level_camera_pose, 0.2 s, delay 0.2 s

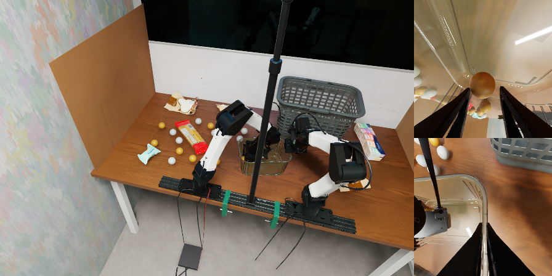R 413 900 898, -13 85 52, 99 13 3, 7. L 207 982 912, -35 92 19, 2 20 -98, 46. Camera 1022, 0 68 74, 100 0 0
R603725475487585552599513503007 L552746478465592519502520402046

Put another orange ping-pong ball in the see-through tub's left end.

R603726474488585550599513502000 L551746478465592519501521402047
